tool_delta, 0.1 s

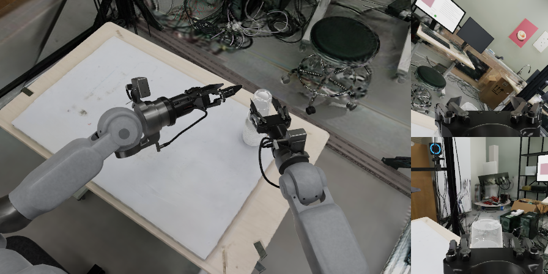R 156 793 614, -22 19 96, 97 0 22, 55. L 62 680 570, 84 14 53, 48 -65 -59, 88. Camera 1004, 0 85 53, 100 0 0

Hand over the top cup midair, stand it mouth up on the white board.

R555499490500501500498 L500500500500500500501
